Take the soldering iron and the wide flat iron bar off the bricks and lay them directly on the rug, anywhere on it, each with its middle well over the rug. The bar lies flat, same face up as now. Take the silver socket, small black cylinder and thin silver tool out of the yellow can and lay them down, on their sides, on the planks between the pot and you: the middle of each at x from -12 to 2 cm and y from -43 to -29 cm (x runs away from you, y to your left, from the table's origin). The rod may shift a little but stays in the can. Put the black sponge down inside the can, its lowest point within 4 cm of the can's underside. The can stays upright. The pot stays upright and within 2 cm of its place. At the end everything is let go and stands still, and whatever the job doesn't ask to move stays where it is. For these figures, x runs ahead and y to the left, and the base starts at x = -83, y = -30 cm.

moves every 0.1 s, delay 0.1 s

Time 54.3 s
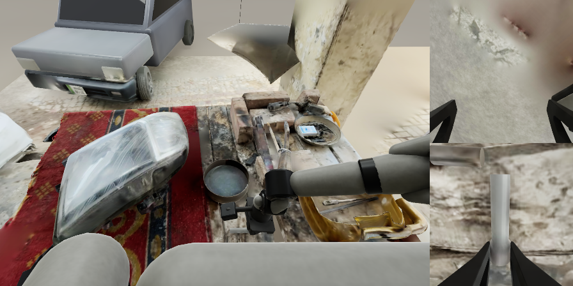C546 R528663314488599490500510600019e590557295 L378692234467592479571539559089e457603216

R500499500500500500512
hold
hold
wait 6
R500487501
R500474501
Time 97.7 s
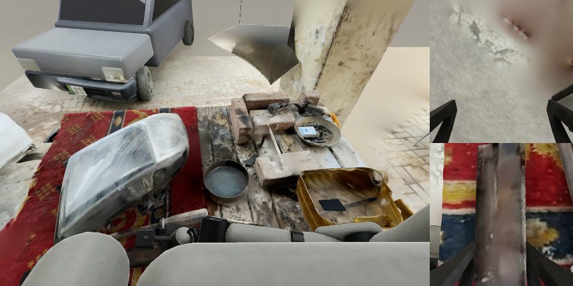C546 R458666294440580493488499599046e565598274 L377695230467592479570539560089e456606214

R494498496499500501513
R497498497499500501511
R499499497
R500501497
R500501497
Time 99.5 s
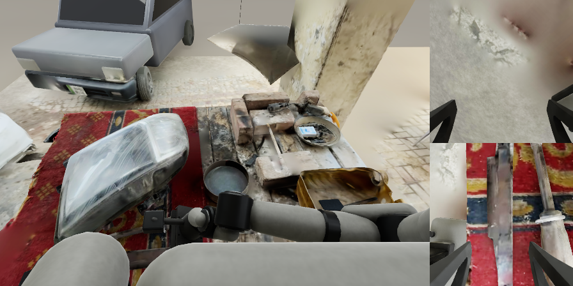C546 R470643296443582493489501599057e577590279 L377695230467592479570539560089e456606214

R549469510501501492500
R547470511501501492500
R540475511501501492500
R532478509501501494500
R522486506501501496500
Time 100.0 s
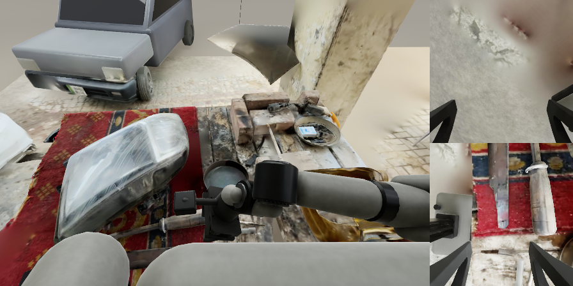C546 R493627299456590495490501599057e592574283 L377695230467592479570539560089e456606214

R516491505501501497500e510476505
R508495502e505482506
R504496508
R501500503
R501500502
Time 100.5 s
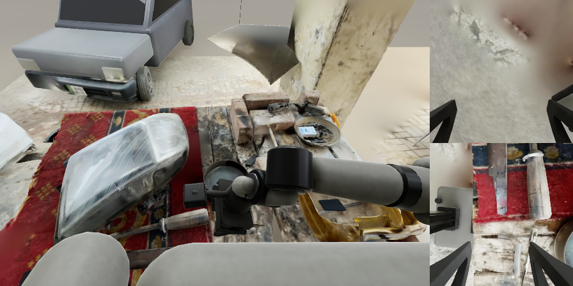C546 R498623300459591495491501600057e596566285 L377695230467592479570539560089e456606214

R500500502
hold
hold
hold
hold
hold
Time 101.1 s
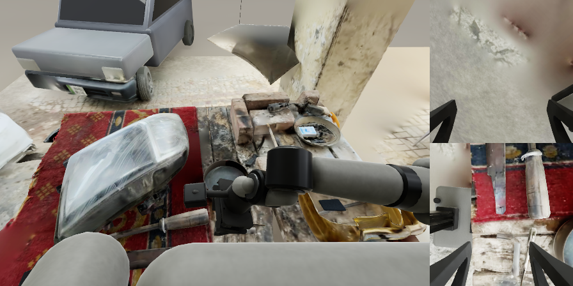C546 R499623301459591496491501600057e596566285 L377695230467592479570539560089e456606214

hold
hold
hold
hold
hold
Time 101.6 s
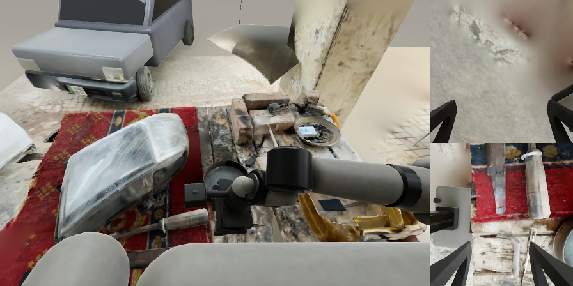C546 R499623301459591496491501600057e596566285 L377695230467592479570539560089e456606214

hold
hold
hold
hold
hold
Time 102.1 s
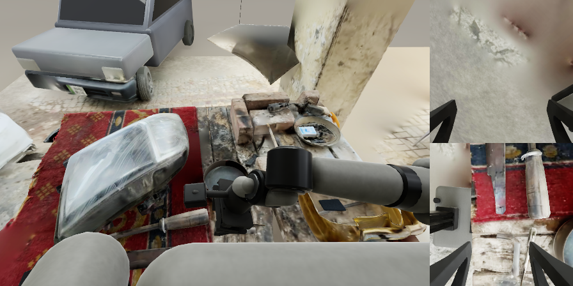C546 R499623301459591496491501600057e596566285 L377695230467592479570539560089e456606214

done
